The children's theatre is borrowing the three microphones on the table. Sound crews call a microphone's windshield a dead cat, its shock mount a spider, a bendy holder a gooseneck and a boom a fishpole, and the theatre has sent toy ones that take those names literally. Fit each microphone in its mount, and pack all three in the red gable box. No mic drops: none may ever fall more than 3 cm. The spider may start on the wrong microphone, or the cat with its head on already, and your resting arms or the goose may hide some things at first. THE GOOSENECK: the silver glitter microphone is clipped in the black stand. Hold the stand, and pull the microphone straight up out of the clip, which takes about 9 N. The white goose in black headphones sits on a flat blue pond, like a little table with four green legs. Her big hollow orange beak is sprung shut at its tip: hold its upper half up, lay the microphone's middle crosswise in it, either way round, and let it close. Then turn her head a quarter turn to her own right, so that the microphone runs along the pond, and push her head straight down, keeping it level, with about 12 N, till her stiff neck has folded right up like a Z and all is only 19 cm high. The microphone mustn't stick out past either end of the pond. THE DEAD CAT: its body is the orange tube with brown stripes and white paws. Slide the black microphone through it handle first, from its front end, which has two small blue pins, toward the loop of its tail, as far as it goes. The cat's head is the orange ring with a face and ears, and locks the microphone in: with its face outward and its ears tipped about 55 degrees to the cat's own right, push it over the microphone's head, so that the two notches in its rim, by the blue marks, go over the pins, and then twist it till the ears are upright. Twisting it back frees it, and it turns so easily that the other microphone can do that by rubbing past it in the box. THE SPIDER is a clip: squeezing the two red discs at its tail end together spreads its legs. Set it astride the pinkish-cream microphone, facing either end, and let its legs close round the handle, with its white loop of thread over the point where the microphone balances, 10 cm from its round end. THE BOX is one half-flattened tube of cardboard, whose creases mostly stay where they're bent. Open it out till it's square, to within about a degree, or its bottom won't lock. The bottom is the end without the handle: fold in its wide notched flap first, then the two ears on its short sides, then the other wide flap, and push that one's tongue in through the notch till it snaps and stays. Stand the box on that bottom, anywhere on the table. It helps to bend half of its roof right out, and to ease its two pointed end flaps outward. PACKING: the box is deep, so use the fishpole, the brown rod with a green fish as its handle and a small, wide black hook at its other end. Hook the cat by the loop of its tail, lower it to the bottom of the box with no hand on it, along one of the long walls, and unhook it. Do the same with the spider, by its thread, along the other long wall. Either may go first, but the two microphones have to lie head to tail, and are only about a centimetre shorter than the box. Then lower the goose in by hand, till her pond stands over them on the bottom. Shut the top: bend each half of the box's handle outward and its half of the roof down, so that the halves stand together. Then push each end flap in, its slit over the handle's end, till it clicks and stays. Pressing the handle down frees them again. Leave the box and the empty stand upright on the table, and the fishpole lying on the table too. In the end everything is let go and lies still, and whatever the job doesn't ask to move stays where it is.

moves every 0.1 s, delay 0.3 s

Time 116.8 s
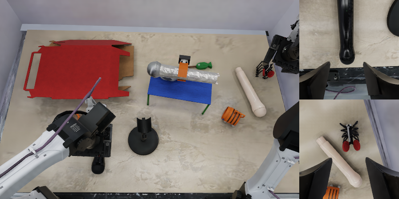C565 R625685372518584551592504460070 L462696291504597523600497494066

R503504495497499499500
R502503497
R502500499
R501498500
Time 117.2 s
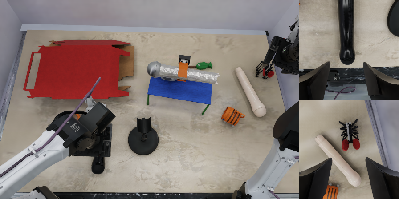C565 R625686371518586549592503461070 L462696291504597523600497495066

R501499500
R501499500
R502498500
R502499500
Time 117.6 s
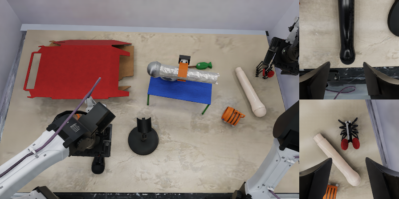C565 R625687370517586548593502462070 L462696291503597523600498495066

R502498500
R505513502500496499500
R507524504500493500500
R508531505500491500500
R507534505500492501500
R507529505501494501500
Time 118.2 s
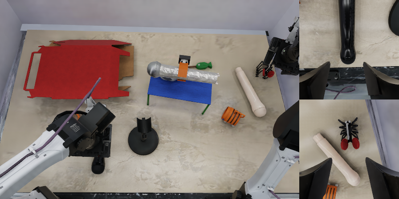C565 R625687370517586548593502463070 L462696290503597522600498495066

R505522507502496501500
R504518508503497501500
R503514507503498501500
R502515505
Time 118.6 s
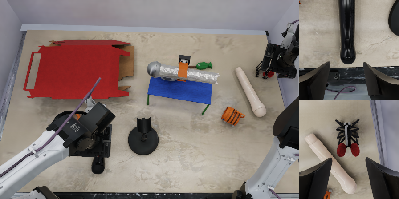C565 R626696371514587547595501470070 L462696290503597522600498495066

R502515504
R502515504
R501514503
R501512501
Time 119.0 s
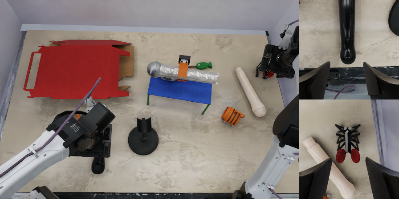C565 R627698372514586548596500471070 L462696290503597522600498495066

R500509500
R500507500
R500507500
R499502500501501501460
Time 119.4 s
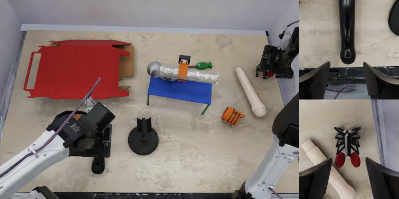C565 R627700373514586549596500471070 L462696290503597522600498495066

R498498500501501501460
R498498500501501501460
R498499500501501501466
R498499500501501501471
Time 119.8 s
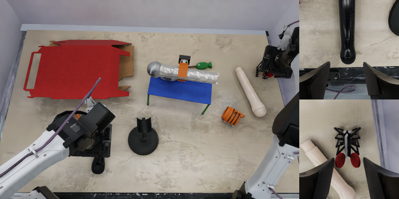C565 R627700373514586549596500471048 L462696290503597522600498495066

R498499500501501501484
R499499499501501501484
R499499499501501501484
hold
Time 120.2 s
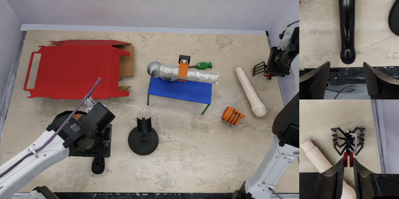C565 R627700373514586549596500471018 L462696290503597522600498495066

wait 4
R499497501
R499497501
R499497501
R499497501
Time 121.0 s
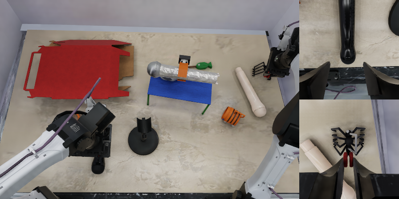C565 R627701373514586548596500471018 L462696290503597522600498495066

R499497501
R499497501
R499497501
R499497501
R499497501
R499497501
R499497500
R499497500
R499497500
R499497501
R499497501
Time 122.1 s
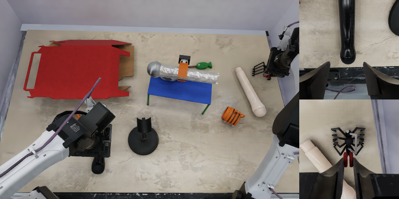C565 R627701373514586549596501471018 L462696290503597522600498495066

R499484500
R499471499500500501490
R498455495500497500490
R498441492502494500490
R494457481501487499490
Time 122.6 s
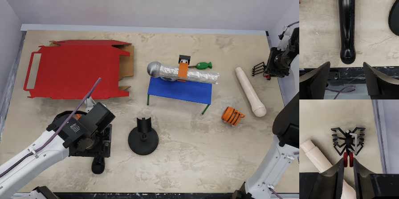C565 R627701373514586548596501471018 L462696290503597522600498495066

R490474468499481499490
R487484459498476498490
R486490458498473498490
R485492463500473498490
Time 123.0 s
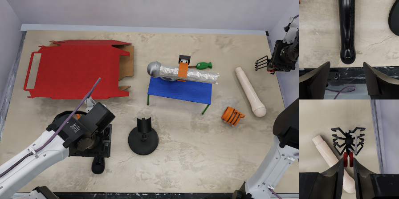C565 R625689372510585551597503476018 L462696290503597522600498495066

R486494469502474498490
R488494475503477498490
R491494482504481498490
R494494488504484498490
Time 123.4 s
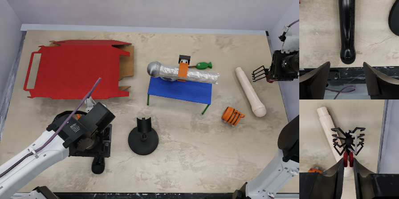C565 R620687358499587549600503496018 L462696290503597522600498495066

R495496490503487498490
R496496492502489498490
R497497493502491499490
R497496493502492499490
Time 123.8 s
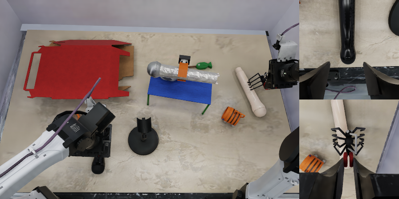C565 R616687351491587549599504512018 L462696290503597522600498495066

R497497492502492499490
R497496492501493499490
R499496495502494499490
R500496498502495499490
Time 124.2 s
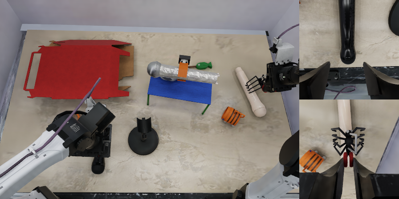C565 R614687349488587548598503519018 L462696290503597522600498495066

R501497498501496500490
R502497499501497500490
R502497500501497500490
R502497500
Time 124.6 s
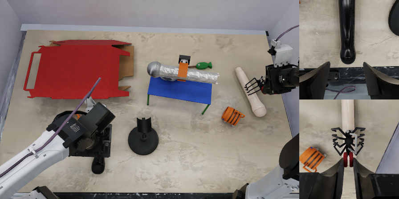C565 R613687347487587548597503522018 L462696290503597522600498495066

R502497500
R502497500
R502497500
R502497499
R502497500
R501497500
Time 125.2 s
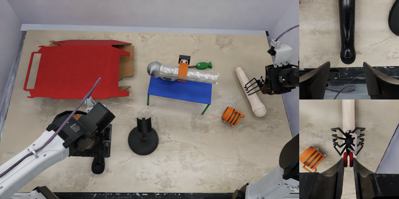C565 R613687347486586548597503523018 L462696290503597522600498495066

R500497500
R500497500
R500497500
R500497500
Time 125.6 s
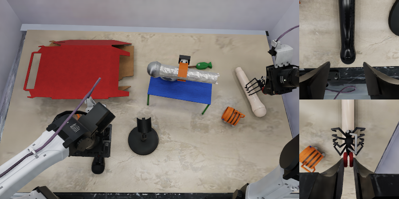C565 R614687347485586549597503525018 L462696290503597522600498495066

R500497500
R500497500
R500497501
R500498501
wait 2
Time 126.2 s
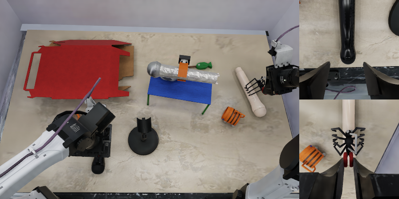C565 R614687347485586548597503525018 L462696290503597522600498495066

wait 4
R499506502502501501490
R497514502504502502490
R498520502504502502490
R498525500503502502490
R500522502503502501490
R501520503503502501490
